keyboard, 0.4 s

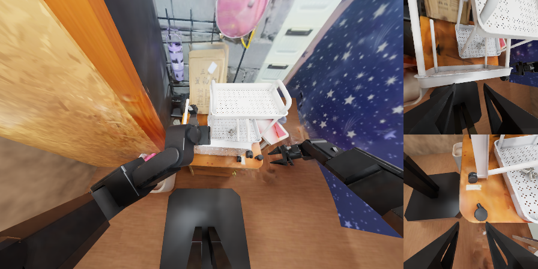R 409 643 211, -71 71 1, 8 7 99, 50. L 5 410 229, 37 82 43, 93 -34 -15, 54. Base. Camera 720, 0 87 50, 100 0 0

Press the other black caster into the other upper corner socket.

R> d1 f6 w17 i3 q5 l2 x1 L> a1 s1 x1
